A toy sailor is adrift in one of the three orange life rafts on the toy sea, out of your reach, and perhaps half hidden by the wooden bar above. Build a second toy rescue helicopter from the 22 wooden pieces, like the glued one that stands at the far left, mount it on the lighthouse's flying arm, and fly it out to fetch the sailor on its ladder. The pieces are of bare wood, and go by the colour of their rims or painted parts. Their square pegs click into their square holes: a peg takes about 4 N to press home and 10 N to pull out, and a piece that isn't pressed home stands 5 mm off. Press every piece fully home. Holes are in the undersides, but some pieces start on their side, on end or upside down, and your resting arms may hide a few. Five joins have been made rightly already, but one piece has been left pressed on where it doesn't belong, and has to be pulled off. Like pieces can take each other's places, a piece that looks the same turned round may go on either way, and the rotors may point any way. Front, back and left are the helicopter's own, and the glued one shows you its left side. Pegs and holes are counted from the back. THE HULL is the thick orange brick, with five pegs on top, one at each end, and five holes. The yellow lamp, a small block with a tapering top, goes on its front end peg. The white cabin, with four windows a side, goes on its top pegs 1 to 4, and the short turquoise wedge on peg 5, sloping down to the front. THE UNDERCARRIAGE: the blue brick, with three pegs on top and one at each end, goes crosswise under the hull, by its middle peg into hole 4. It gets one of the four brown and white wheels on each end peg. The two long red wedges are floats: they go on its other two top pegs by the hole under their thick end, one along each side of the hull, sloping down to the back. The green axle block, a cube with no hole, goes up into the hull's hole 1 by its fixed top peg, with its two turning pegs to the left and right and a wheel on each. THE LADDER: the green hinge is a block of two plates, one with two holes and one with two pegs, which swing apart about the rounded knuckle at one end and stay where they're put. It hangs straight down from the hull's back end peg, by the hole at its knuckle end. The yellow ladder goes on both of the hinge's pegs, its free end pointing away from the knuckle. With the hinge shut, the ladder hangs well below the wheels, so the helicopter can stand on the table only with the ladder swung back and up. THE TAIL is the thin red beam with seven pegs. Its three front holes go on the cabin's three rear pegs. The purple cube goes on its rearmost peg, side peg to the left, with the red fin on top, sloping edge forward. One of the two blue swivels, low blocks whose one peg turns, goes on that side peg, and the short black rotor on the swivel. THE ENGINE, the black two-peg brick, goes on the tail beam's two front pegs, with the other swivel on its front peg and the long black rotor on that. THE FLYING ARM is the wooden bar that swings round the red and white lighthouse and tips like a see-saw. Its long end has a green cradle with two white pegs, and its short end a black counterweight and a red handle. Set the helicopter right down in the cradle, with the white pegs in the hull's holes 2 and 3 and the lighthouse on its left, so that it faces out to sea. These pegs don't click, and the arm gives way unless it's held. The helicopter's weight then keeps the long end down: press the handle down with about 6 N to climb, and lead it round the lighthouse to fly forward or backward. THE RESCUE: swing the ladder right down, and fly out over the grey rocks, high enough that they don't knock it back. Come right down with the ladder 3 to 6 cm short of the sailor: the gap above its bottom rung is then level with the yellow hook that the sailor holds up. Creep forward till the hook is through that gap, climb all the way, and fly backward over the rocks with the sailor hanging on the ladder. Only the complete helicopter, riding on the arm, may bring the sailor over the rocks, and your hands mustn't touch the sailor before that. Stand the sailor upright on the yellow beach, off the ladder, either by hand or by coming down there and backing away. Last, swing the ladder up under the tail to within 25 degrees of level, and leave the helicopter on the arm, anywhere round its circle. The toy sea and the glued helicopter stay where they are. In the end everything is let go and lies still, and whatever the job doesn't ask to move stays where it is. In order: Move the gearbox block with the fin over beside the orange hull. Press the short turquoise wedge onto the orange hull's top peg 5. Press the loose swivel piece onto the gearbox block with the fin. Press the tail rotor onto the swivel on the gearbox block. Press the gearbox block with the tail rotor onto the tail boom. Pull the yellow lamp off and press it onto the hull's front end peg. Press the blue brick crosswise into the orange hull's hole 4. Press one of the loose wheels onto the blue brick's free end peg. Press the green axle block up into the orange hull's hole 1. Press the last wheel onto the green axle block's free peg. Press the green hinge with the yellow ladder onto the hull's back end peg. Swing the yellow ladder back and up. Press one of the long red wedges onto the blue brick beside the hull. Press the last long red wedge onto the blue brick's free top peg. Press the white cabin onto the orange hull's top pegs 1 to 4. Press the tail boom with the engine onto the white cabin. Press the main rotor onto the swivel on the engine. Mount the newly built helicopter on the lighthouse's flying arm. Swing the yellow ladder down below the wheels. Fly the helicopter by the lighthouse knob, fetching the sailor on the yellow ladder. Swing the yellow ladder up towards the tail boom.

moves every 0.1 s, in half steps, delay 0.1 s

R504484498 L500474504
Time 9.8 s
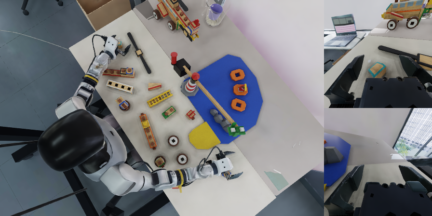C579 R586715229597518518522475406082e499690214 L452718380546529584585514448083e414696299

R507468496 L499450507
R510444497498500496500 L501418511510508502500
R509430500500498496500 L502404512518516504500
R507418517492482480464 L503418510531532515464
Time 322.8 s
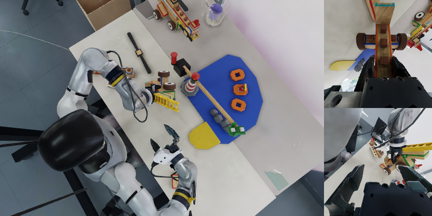C579 R496682258445533577555445563081e503647193 L501688305553573544499449586032e449636314

R506588422464488444500 L525466491474486468490
R517586412458490445500 L525464487466484466490
R520586406452490448500 L524464485462482466490
R527578397449490450500 L521472480456482469490
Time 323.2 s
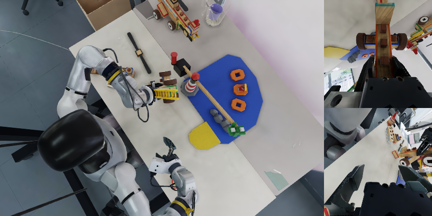C579 R499696244459567562529446579081e498641191 L504683305561570537481467592032e445637317

R532572393448490453500 L516484474452482473490
R537558390445490456500 L510496468449484480490
R540550386444492457500 L508500464446486483490
R537540390446492463500 L506506461443488487490
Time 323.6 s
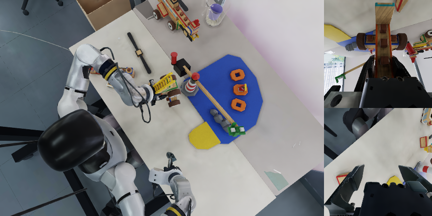C579 R507706227480592535510466594081e493636189 L505683301565572525467497594032e442641320

R536532397449494468500 L506508461443486490490
R528530408456494476500 L505508459443486491490
R523530415460496480500 L505508461443484491490
R511536440472498490500 L504508464446482492490
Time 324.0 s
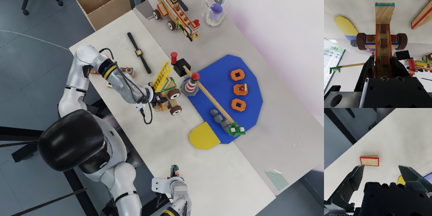C579 R514710213498599511500489599081e491634189 L505688296564576507457528586032e440646321

R500540462483502498500 L506508468446480492490
R492530477490502503500 L508506469446480492490
R488518481493504504500 L508504473446478492490
R487510484496504505500 L510500477448474491490
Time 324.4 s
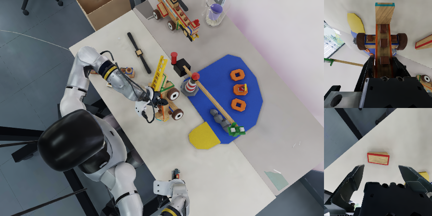C579 R516713210502600505499495600081e492635189 L505692293565576493446552567032e438652323

R485510485497504506500 L509498479450472490490
R486508482495504507500 L513494482450472490490
R486508482494504505500 L513494482451472489490
R489506488496502505500 L513492486452470491490e492542497
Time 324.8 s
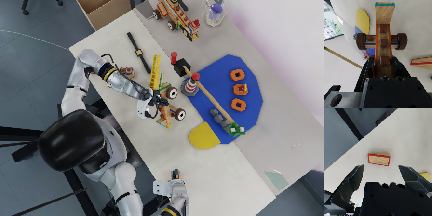C579 R515714209501600505500495600081e492635189 L505695291568572485436568537032e436658323

R493504495 L511492487453468493490e494544497
R495502496 L514488488454466495490
L514486488456466494490
L509490486457466496490
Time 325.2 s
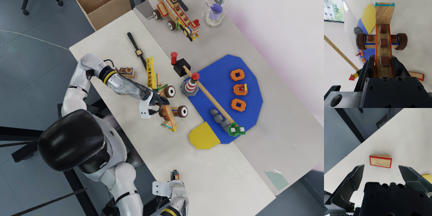C579 R514715208500600504500496600081e492635189 L506698291570569482430572502032e435666322

L506492486456466498490
L505490479455468501490
L504488478456468503490
L500490475455470505490
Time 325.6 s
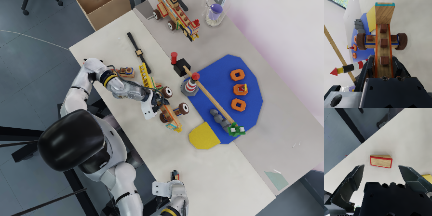C579 R514715208500600504500496600081e492635189 L505700289570568479429563468032e436672319

L499490471456470507490
L499492476459470508490
L497492477460468510490
L501492484462466509490
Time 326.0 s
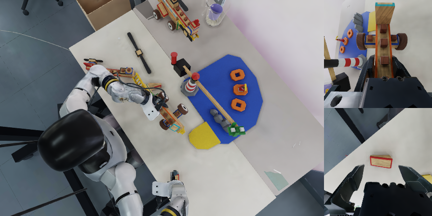C579 R514715208500600504500496600081e492635189 L504702284568569476433544440032e438679315

L503492485462466509490
L509492495465464507490
L511490499465462507490
L514492509471462509490
